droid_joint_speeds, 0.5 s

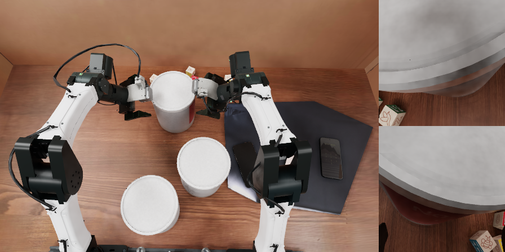R joints 9 127 110 -49 -41 -76, 492 -67 153, 20 69 -69, 97 -5 24, 94. L joints -4 126 106 -52 42 80, 483 116 147, 21 -68 -70, -97 -8 -22, 95. Camera 75 -44 856, 41 2 -91, 3 -100 -1

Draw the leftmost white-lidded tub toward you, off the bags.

[0.00, -0.01, -0.01, 0.01, 0.00, 0.00, 0.02, 0.00, 0.00, -0.01, 0.01, 0.01, -0.01, 0.01]
